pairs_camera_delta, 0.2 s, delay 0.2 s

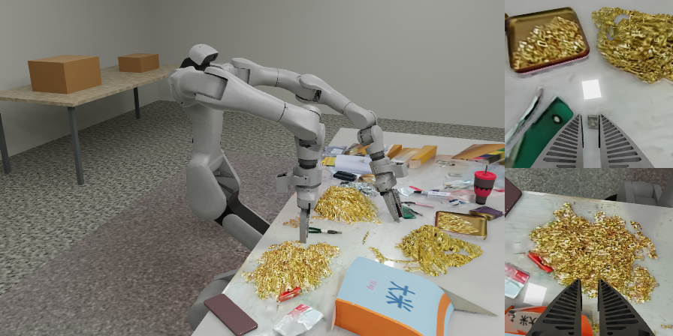R 163 216 1503, 0 94 34, 24 -33 91, 29. L 578 188 1889, 33 94 5, -64 26 -72, 28. Base. Camera 849, 0 -94 -34

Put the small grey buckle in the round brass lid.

R: position x=+0 y=+0 z=+0 rotation rx=+0.1 ry=+0.0 rz=+0.1 grip=+1 | L: position x=+0 y=+5 z=+1 grip=+2 | base forward=+0 left=+0 turn_left=+0.0
